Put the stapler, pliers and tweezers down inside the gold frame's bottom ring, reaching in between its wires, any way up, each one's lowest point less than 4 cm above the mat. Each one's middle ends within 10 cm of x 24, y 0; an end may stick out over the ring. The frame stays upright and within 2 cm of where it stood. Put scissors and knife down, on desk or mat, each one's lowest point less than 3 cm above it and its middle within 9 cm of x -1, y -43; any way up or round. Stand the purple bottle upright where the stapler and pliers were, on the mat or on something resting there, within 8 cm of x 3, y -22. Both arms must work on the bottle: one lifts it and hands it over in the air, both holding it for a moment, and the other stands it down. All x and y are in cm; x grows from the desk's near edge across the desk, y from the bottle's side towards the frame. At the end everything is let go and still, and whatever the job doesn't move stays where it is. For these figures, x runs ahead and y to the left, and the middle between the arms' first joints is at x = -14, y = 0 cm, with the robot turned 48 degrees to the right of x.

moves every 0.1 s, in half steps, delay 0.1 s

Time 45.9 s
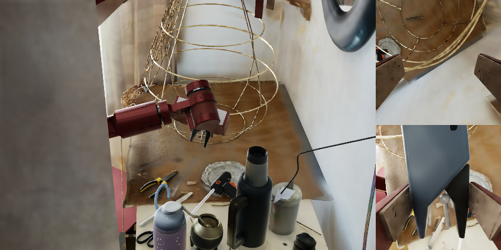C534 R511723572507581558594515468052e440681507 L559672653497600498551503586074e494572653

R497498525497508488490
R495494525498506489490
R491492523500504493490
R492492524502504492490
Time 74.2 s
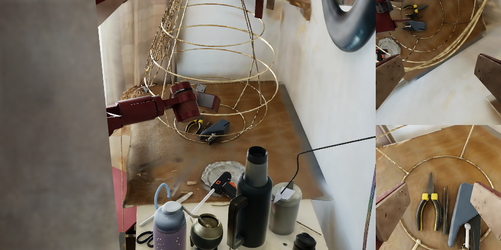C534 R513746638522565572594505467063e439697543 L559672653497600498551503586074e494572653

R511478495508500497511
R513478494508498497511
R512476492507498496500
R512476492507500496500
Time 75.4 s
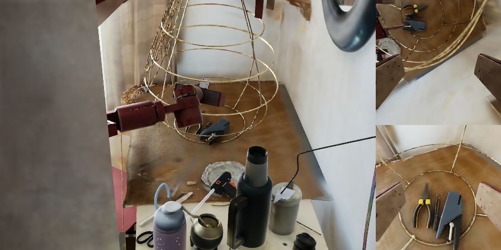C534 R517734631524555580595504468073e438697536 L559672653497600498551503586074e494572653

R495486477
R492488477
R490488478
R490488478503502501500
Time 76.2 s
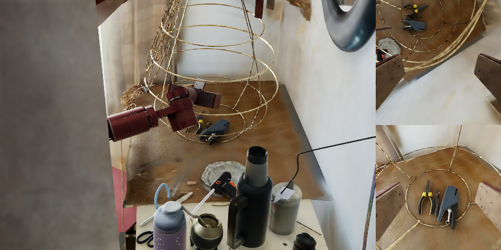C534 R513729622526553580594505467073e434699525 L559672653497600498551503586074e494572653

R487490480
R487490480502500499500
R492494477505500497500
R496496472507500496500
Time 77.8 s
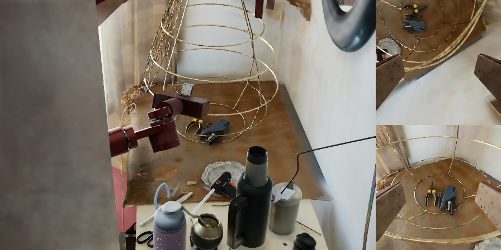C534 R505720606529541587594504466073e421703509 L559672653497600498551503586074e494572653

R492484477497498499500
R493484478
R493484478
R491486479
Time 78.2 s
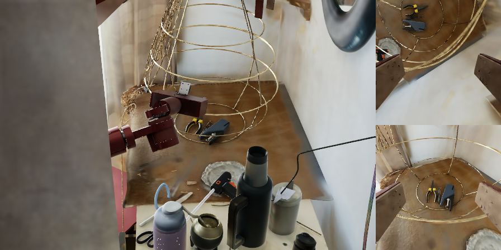C534 R503717602528542586594503467073e421702506 L559672653497600498551503586074e494572653

R495492489
hold
hold
hold
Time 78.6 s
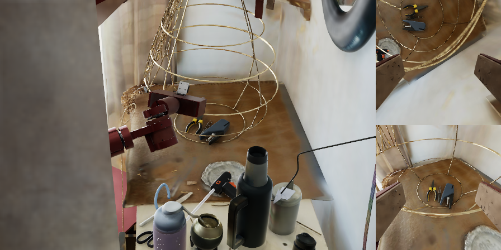C534 R502715599529542586594503467073e419701503 L559672653497600498551503586074e494572653

R502498496503502501500e494504499
R506490484511510502500e478516500
R513482468523520506500e455530500
R516480444533530507500e435542502
R520482416539538508500e412550504
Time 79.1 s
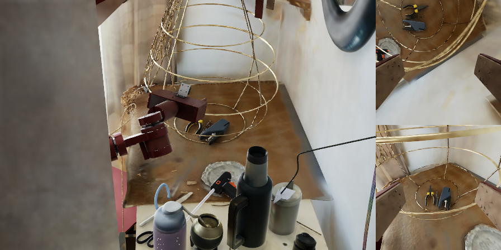C534 R504712595534535587592509461073e415704503 L559672653497600498551503586074e494572653

R517492387543544511500e396550508
R506504358542552513500e379546509
R491520335538556514500e369538511
R472534316535558513500e358526513
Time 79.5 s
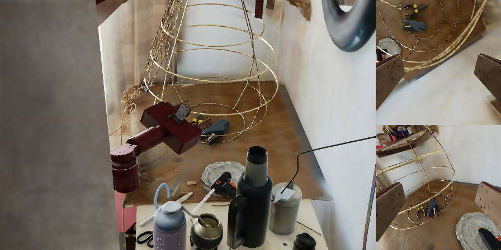C534 R507710567565510575569534436073e390715505 L559672653497600498551503586074e494572653

R450544308531558515500e356512512
R430550310524556515500e357498511
R414546322517552515500e363484509
R404538340511546514500e373472506
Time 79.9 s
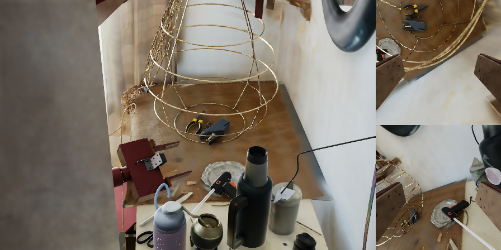C534 R498717531588504547538552424073e363718507 L559672653497600498551503586074e494572653

R404528366507540515500e388464503
R412518393505532511500e405460500
R421510415501524509500e422460498
R438504437501518509500e440464496
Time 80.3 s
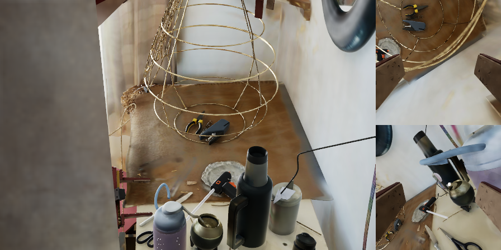C534 R477722499598512516506560420073e338710508 L559672653497600498551503586074e494572653

R457502459502512506500e457472497
R474502479500508504500e477482498
R491500494e490494499
hold
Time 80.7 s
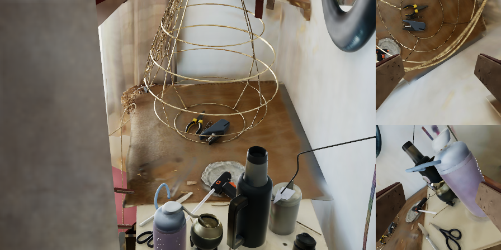C534 R469722491598516508497560420073e330705507 L559672653497600498551503586074e494572653

hold
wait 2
R511500495488498493500 L504500488499508498500
R521500489478496488500 L508500478497518499500
R518498491482498490500 L505500482497514499500e517480537
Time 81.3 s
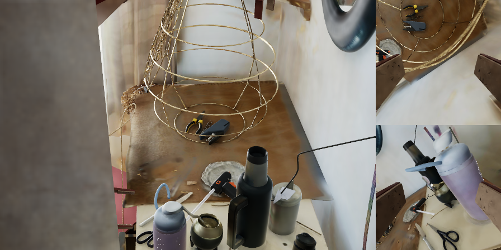C534 R470722491599513508500555416073e332707509 L559672651497600498555504584074e494571654

R520496490481498489500 L505500482499514498500e519474547
R523496488477496486500 L508498476496518498500
R520496490482496490500 L507498481497514499500
R520496490482498490500 L505498482499514498500
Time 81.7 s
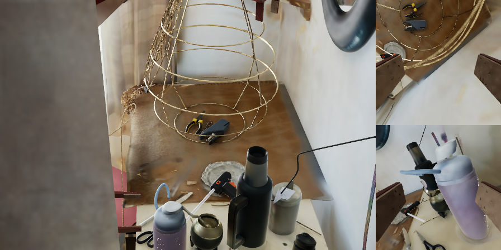C534 R474722488599507509506541409073e339714515 L560672647498600496564504577074e497568660

R523496488475498487500 L506500477496518498500e519488533
R518496491482498490500 L505500482497514499500e523486540
R520496490482496490500 L505498482497516499500
R523498488475496487500 L505500475497518499500
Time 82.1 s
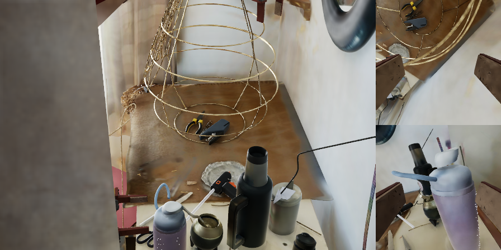C534 R478722486599501511510525404073e347718518 L561672643498600495573505568074e500567665

R518496491484498489500 L504500481499514498500
R521496491484496489500 L504500481499514498500
R523498488475496487500 L504500476496518498500e517496520
R518496491482498490500 L503500482497514499500e519496521
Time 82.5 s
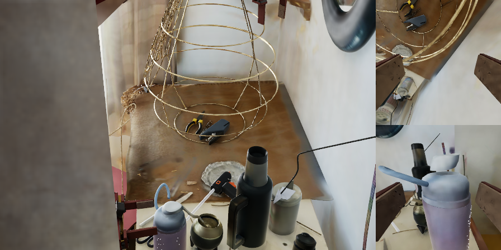C534 R482722484599495514514510401073e354721518 L562671639499600494580505560074e502567665

R521498499493500497500 L503498482497512499500
R525500503 L504500476499512498500
R528498503 L503500475499512498500
R528498503 L502500473499512498500
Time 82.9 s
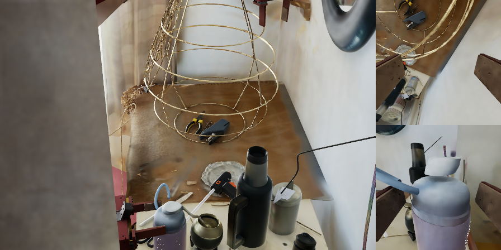C534 R488721483599492515515501401073e361722518 L563671634499600492586505551074e505567668

R528500503 L502500473497512499500
R525500503 L502500477497512499500
R516508502 L501500476499514498500
R507516503 L500500474499518498500
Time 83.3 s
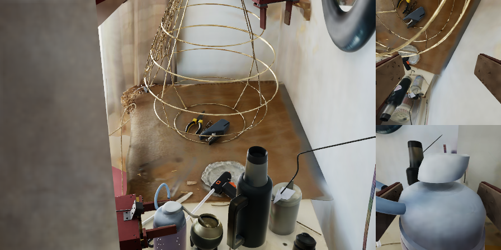C534 R493722484599492515515501401073e366723517 L564671628500600491591504542074e506568667

R503512501502500499460 L500500474497520499500e516504506
R502502499500500500460 L500500474497518499500e516504506
R500500500500500500460 L500500474497518499500
R500500500500500500460 L499500477497516499500
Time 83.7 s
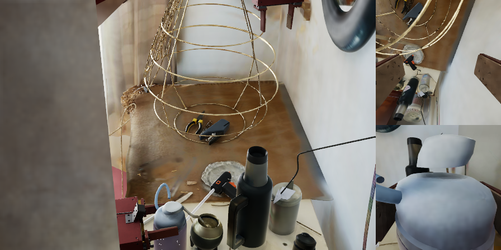C534 R494723484599492515515501401069e367723518 L564671622499599489596504528074e509569667

R500500500500500500460 L499500484499510498500
L499500487499510498500
L499500484497512499500
L499500484497512499500
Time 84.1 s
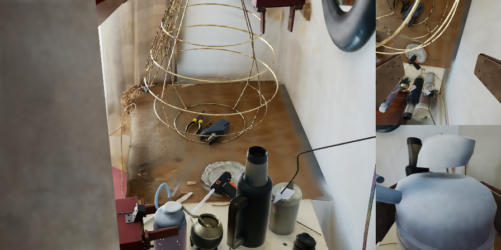C534 R494723484599492515515501401069e367723518 L563671619499599488598504520074e510570667

L499500491500508500500
R500488500 L495492489500508500500
R500476500 L490486485499512498500
R500472500 L489482483498514497500
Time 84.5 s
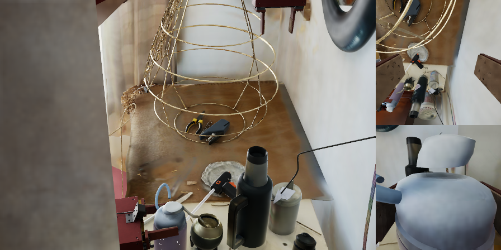C534 R494723484599493515515502401069e366723518 L563670616498599487599504512074e511571667

R500470500 L489482483497516499500
R500474500 L490484485497514499500
R500486500 L493492493499506498500
R500496500
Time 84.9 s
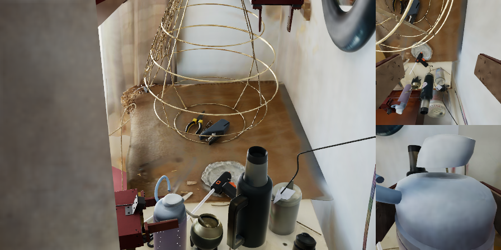C534 R494717484599493515515502401069e365722516 L561667612498599485600503502074e511570667

hold
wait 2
R492494510501498497490e494502506
R473482536504496495490e476504525
R447470570506494494490e451506550
